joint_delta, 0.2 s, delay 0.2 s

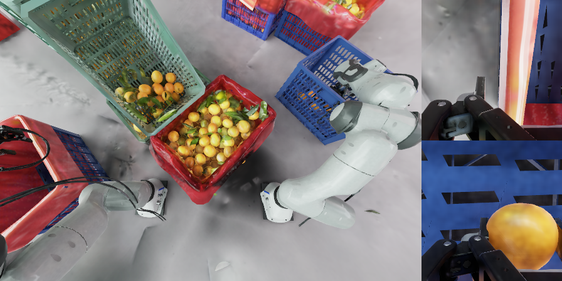R joints -23 48 -12 -79 21 107 9, 584 -686 58, -13 32 -94, 77 63 10, 56. L joints 3 -31 53 -122 24 101 2, 184 817 375, 1 0 -100, -72 70 -1, 70. Camera 67 -2 915, 29 3 -96, 3 -100 -2

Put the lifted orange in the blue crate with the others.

R502495499504495489506518
